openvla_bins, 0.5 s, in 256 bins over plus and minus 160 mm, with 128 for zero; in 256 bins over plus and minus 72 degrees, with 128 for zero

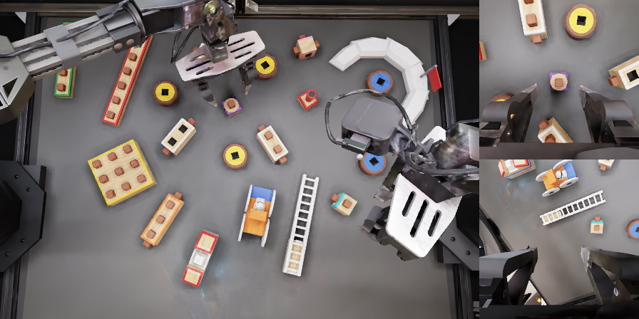R 170 67 452, -28 33 90, 56 -71 43, 50. L -21 -125 681, 10 38 92, -91 41 -6, 55. Camera 712, 0 -14 -99

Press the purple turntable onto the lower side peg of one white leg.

128 128 128 128 128 128 228 128 129 132 128 128 128 255
